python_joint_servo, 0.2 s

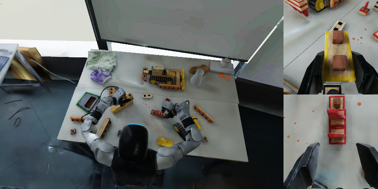R joints -61 -65 47 9 25 39 69, 328 -168 66, 16 46 -87, 94 -34 -1, 51. L joints -60 54 -44 19 -56 26 -34, 409 90 98, 52 -69 -50, -80 -60 1, 31. Camera -153 -39 1107, 51 3 -86, 7 -100 0
right.servo_j([-1.059, -1.127, 0.826, 0.149, 0.438, 0.687, 1.209])
right.gripper.move(0.051)
left.servo_j([-1.041, 0.945, -0.776, 0.324, -0.969, 0.460, -0.600])
left.gripper.move(0.031)

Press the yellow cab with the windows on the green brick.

right.gripper.move(0.052)
left.servo_j([-1.044, 0.938, -0.783, 0.350, -0.952, 0.438, -0.613])
left.gripper.move(0.000)
